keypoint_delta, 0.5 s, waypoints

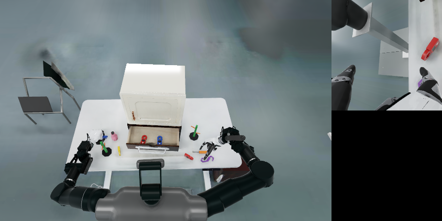R 243 1106 452, -48 68 -55, -7 60 80, 96, tips 11 83 201, 10 202 207, -5 121 139, -23 127 137, -41 133 146. L -413 1212 610, 30 91 28, -4 -28 96, 13, tips 4 115 198, 6 159 202, 14 120 137, 31 123 129, 49 129 136. Camera 1267, 1 82 57, 100 -1 0

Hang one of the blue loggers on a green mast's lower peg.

L496513463518494494512490521t500500500
